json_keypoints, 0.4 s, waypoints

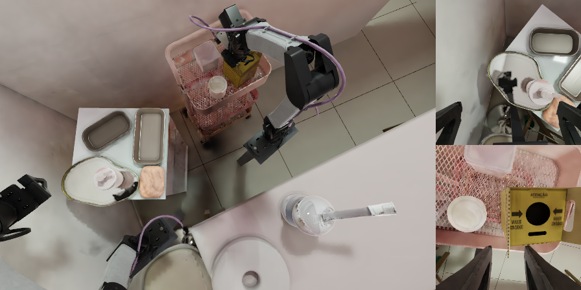R 319 -389 201, 26 -18 -95, 3 -98 20, 31. L 272 349 422, 45 -3 -89, -3 -100 1, 90. Camera 2 -3 969, 12 -14 -98, -65 -76 3
{"right": {"points": [288.2, -367.0, 314.8, 318.7, -364.2, 196.0, 320.3, -414.0, 206.1]}, "left": {"points": [217.8, 351.6, 528.8, 270.3, 293.8, 422.4, 273.6, 403.3, 421.0]}}

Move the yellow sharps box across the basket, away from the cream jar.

{"right": {"points": [303.7, -375.2, 248.8, 331.9, -376.0, 129.5, 334.6, -424.3, 140.8]}}
